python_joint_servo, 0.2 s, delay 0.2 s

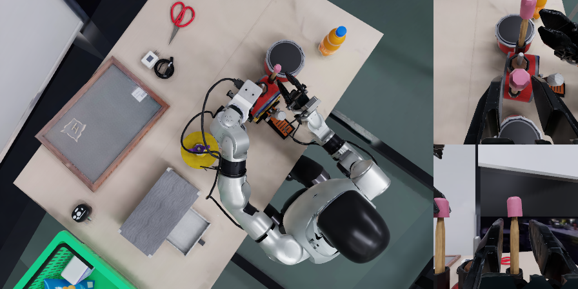R joints -6 -12 4 3 13 -35 -3, 346 -179 214, 85 4 53, 4 -100 0, 30. L joints -94 22 -43 38 -29 55 -61, 372 -70 242, 17 -73 -66, -98 -22 -1, 30. Camera 257 149 1194, 7 -6 -100, -66 -75 0
right.servo_j([-0.109, -0.213, 0.066, 0.060, 0.234, -0.609, -0.045])
right.gripper.move(0.030)
left.servo_j([-1.649, 0.379, -0.757, 0.671, -0.502, 0.954, -1.065])
left.gripper.move(0.030)

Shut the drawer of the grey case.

left.servo_j([-1.479, 0.655, -0.646, 0.226, -0.608, 1.159, -1.029])
left.gripper.move(0.000)
